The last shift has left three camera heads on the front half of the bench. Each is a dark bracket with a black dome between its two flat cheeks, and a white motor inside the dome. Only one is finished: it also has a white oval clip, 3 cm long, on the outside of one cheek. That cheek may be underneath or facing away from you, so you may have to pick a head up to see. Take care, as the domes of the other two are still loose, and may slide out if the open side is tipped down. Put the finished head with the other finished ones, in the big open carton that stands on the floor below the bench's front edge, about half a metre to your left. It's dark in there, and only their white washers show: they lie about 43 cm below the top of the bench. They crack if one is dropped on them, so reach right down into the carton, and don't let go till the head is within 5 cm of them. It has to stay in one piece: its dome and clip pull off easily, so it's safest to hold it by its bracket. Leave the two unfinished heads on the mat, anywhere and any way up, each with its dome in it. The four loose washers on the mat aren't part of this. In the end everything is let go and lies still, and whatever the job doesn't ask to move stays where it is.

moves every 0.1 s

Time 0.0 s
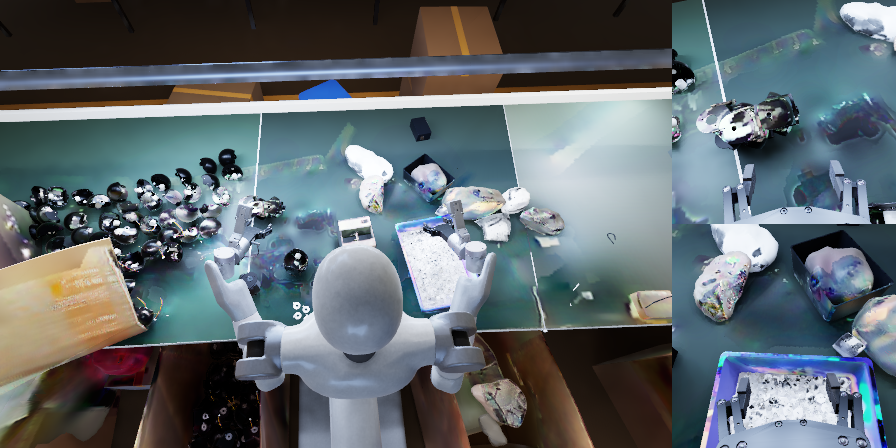C562 R584775396477559578596499529071e579767274 L423771392520556580597502475071e436768274

L494503486496503503500
L489506472491506506500
L487506474492505506500
L487506474492505506500
L487507469490506507500e456479477
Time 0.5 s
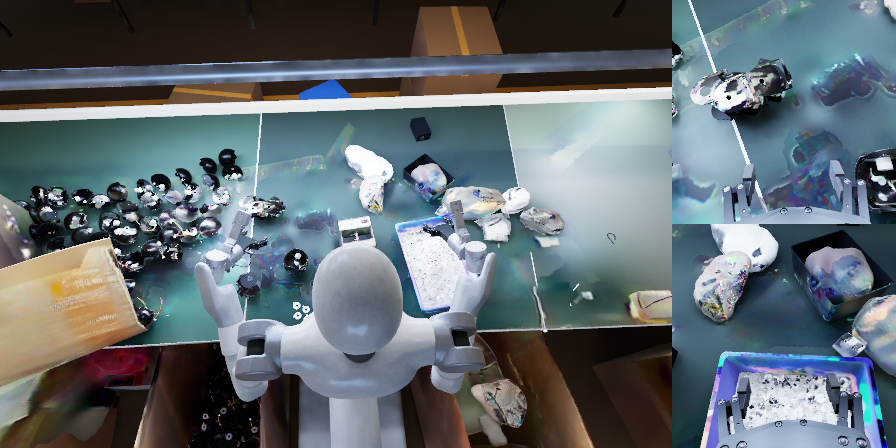C562 R584775396477559578596499529071e579767274 L419773380522568570594505466071e424764267

L488505474492505506500e459478479
L487507473491505507500
L487507469489506507500
L489504475491505506500
L489504475491505506500e469470484
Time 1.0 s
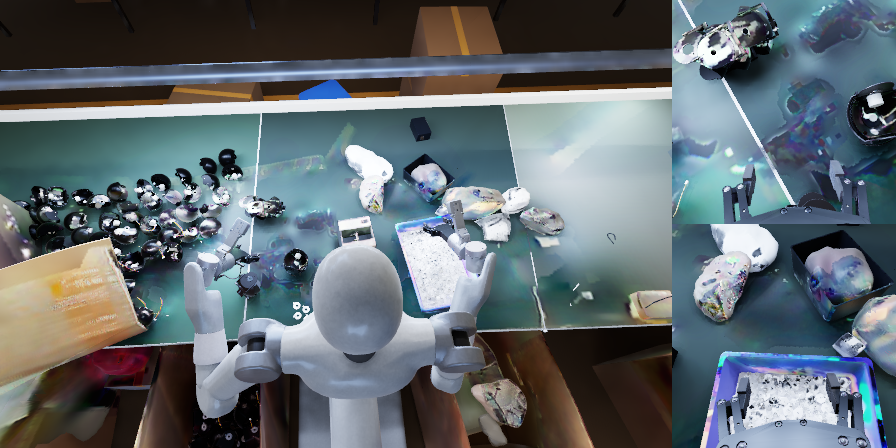C562 R584775396477559578596499529071e579767274 L414776367521580557590508457071e408754259

L488506469489507507500e465462482
L487506476492505507500
L490505476491505505500
L488505469488507506500e475461489
L490504478492505505500e479465491
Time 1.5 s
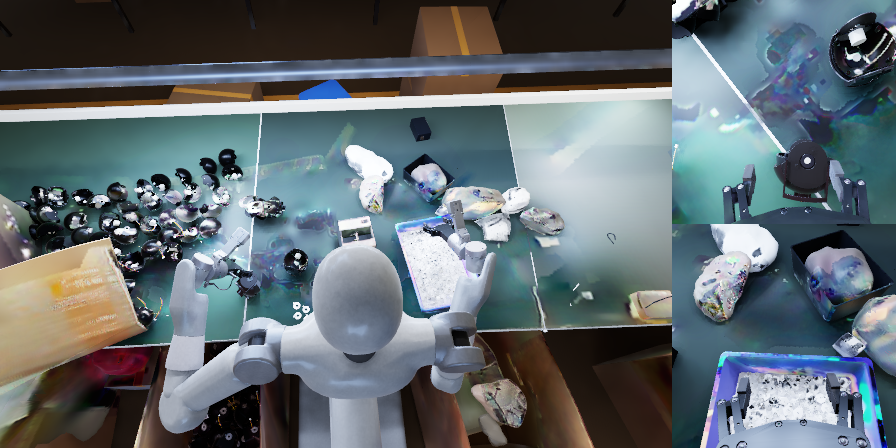C562 R584775396477559578596499529071e579767274 L409778352518591538583506445071e394736251

L489505480492504506500
L491505477491505506500
L491503479492505505500
L495502487495503503500e490476497
L496502490496502503500e490475498
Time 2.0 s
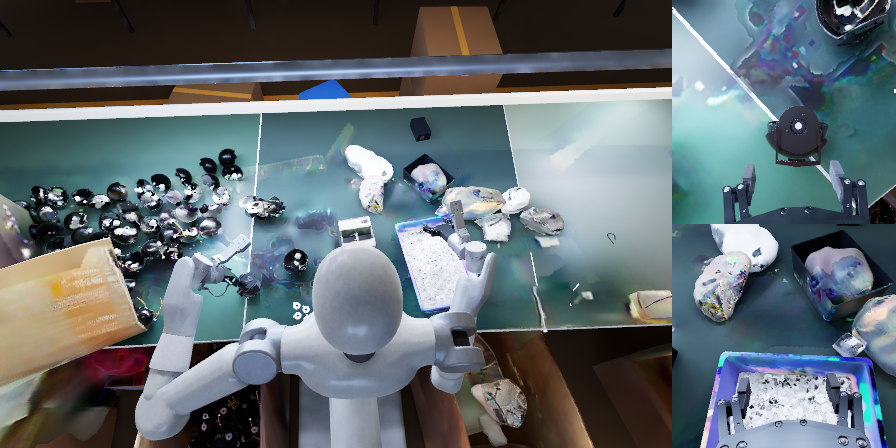C562 R584775396477559578596499529071e579767274 L406779344514596526579505439071e388724249

L494503487495503504500
L495503488495503503500
L497502491496502502500
L497501493497501501500e495483500
L497501494498501501500e494481500
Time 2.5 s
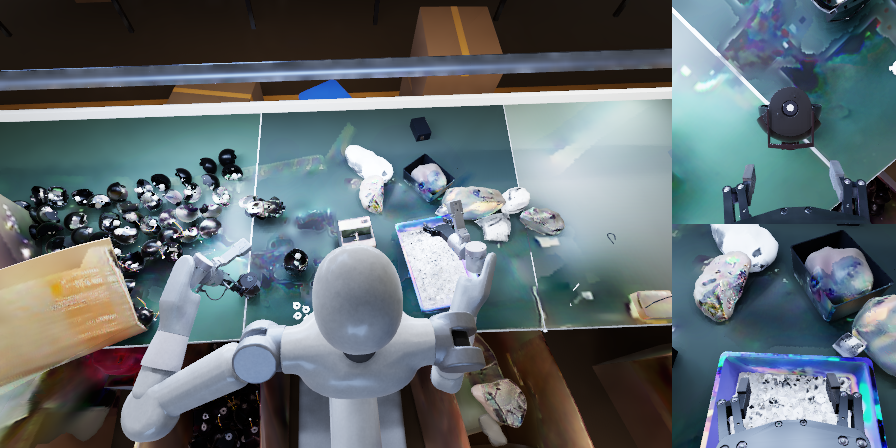C562 R584775396477559578596499529071e579767274 L404780339511597519577504436071e386717249

L496502493497502502500
L498502493497502502500
L498501494498502502500
L499500496e497490501
Le498491501
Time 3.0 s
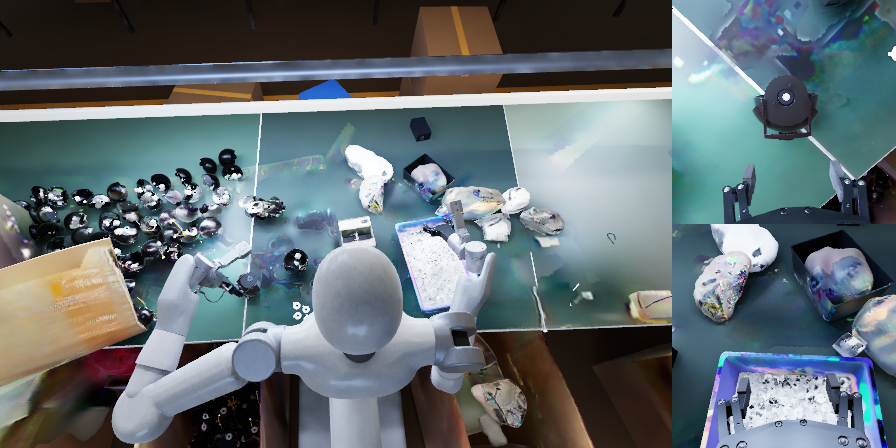C562 R584775396477559578596499529071e579767274 L403781336510598516575503434071e384712249

hold
hold
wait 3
L502513503
L504525506500500502500
L502517504
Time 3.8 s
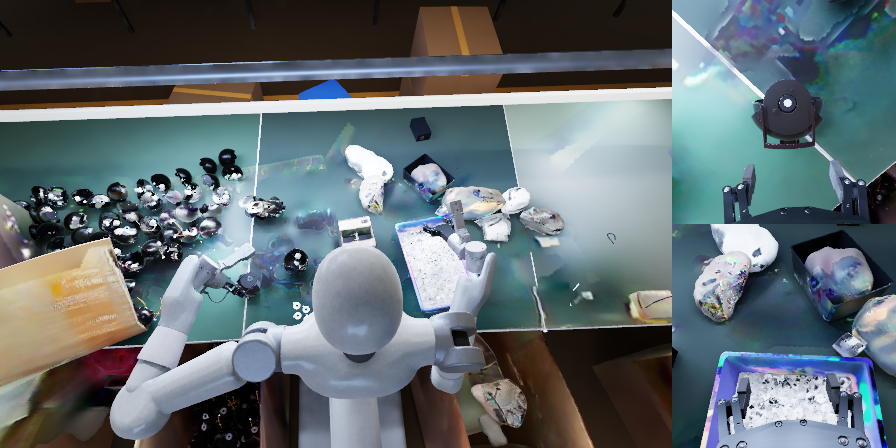C562 R584775396477559578596499529071e579767274 L404786338508598516575504434071e384712251

L502514503
L501518504
L501519503
L500510502
L500508502e498495505
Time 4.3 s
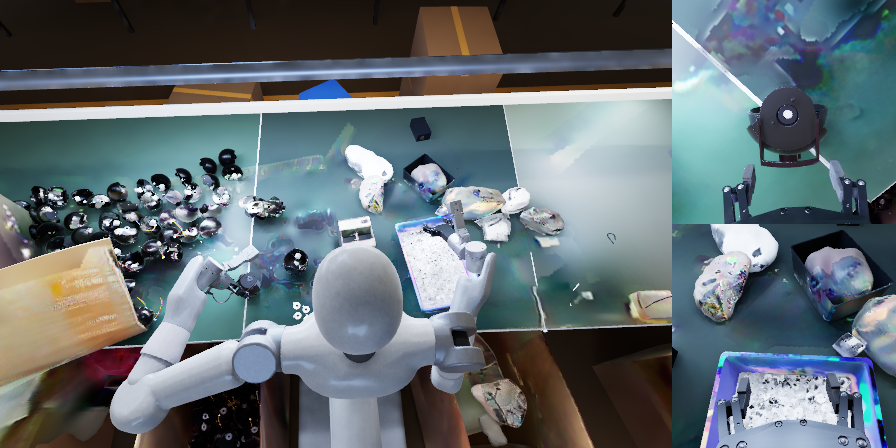C562 R584775396477559578596499529071e579767274 L404793339508599515575504434071e383712254

L500509502e497494506
L499511499
L500509500
L500506501
L499505502
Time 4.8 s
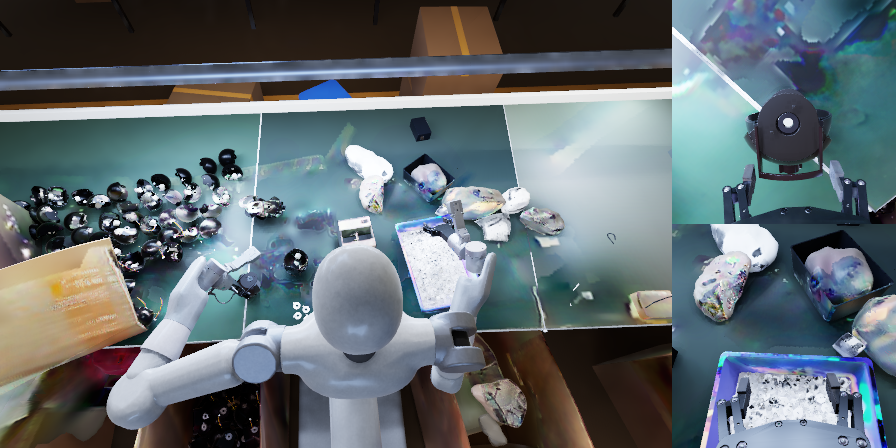C562 R584775396477559578596499529071e579767274 L405798340508599515575504434071e382711256

L499506502
L499506502
L500504501
L499502501500501501460
L499500501500501501460
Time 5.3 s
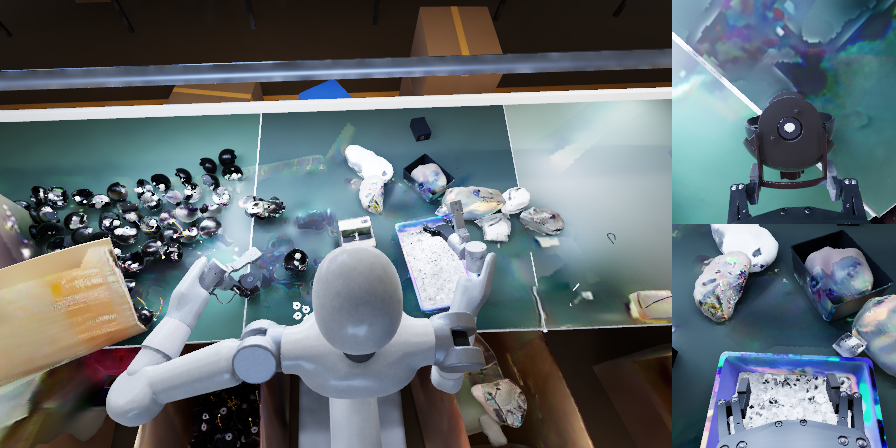C562 R584775396477559578596499529071e579767274 L405800340508599515574505433059e382711258

L499500500500500500460
L499500500500499500460
L499500500500499500460
hold
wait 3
L500497497499495494490
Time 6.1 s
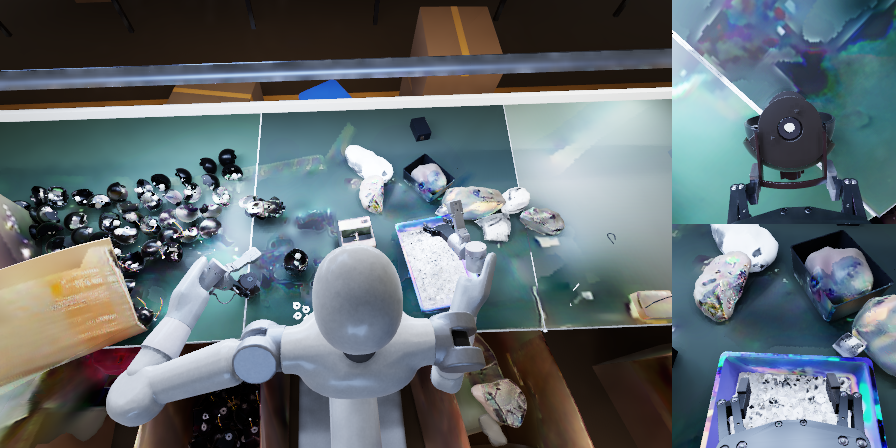C562 R584775396477559578596499529071e579767274 L405799340509598515576503435059e382711257

L501493494497490488490
L500492492496489486490
L500492492497489486490
L500493492497488486490
L500493491497488485490
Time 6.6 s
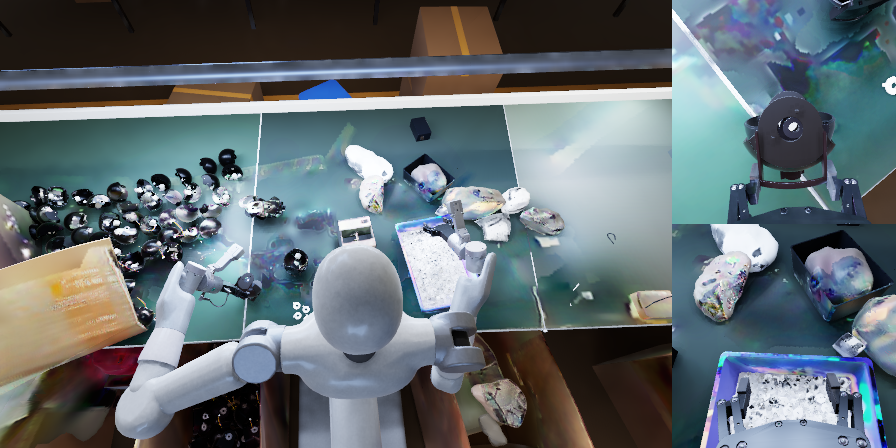C562 R584775396477559578596499529071e579767274 L406795336531594514585479452059e385715250

L499492491497489485490
L499492491497489486490
L500491491497489486490
L500491490497489485490e502495491
L499492491497489485490e501492492
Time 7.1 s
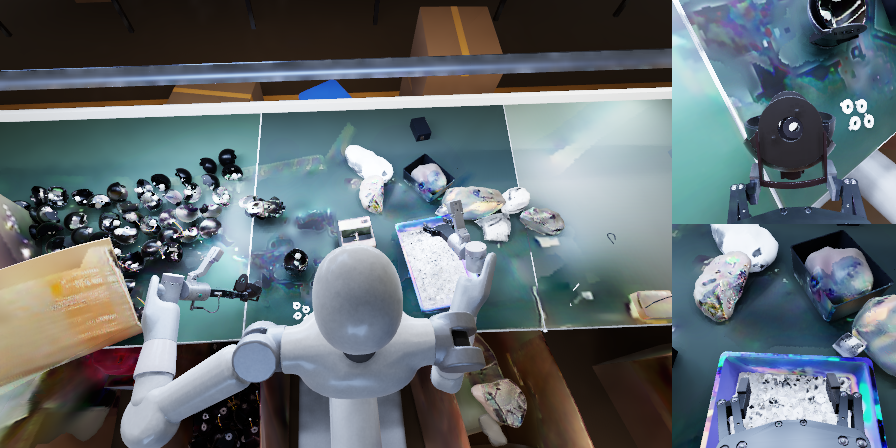C562 R584775396477559578596499529071e579767274 L407790332551584519584455469059e387717245

L497494489496489487490
L500492489497489486490
L500491490497489485490
L500492490497489485490e501491492
L499492490497489485490e500487493
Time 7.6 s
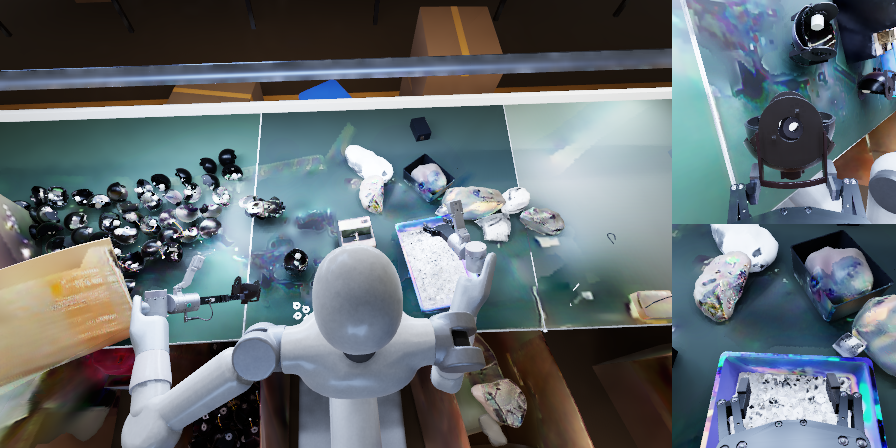C562 R584775396477559578596499529071e579767274 L407785328568568528573433487059e389716240

L497495488497489486490
L499493489498489485490
L500493489498489485490e503493491
L500493489498489485490e502490492
L499496487498489486490
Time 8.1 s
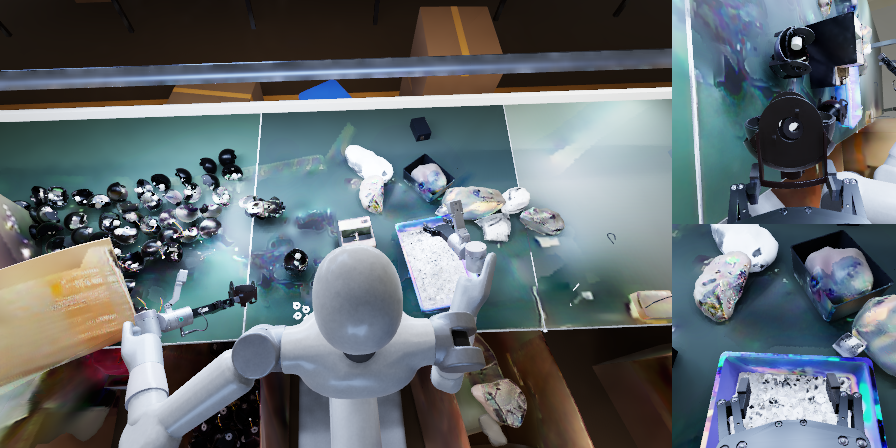C562 R584775396477559578596499529071e579767274 L406781323577547543551414503059e391713236

L500494488499489485490
L500497492499494491490e501495496
L500500497e498493501
hold
hold
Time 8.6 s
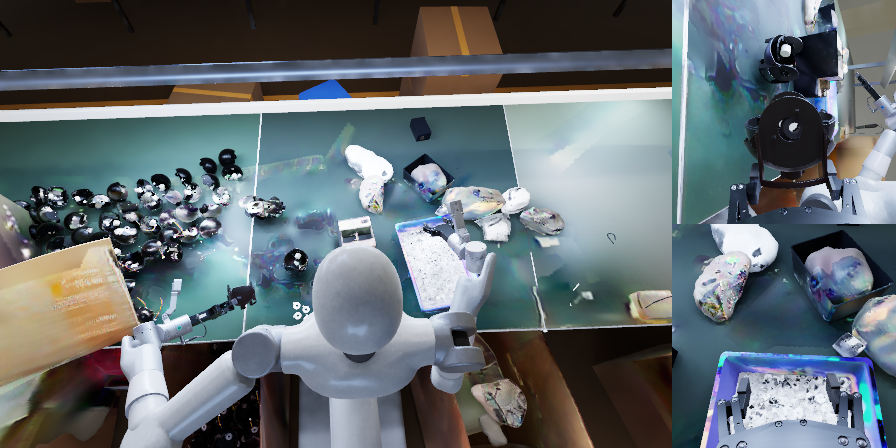C562 R584775396477559578596499529071e579767274 L406780320578539549541409507059e393712233

hold
L499503484498499502490
L496505470496498504490
L495506464496498505490
L497502478498499503490
L497502478497499502490
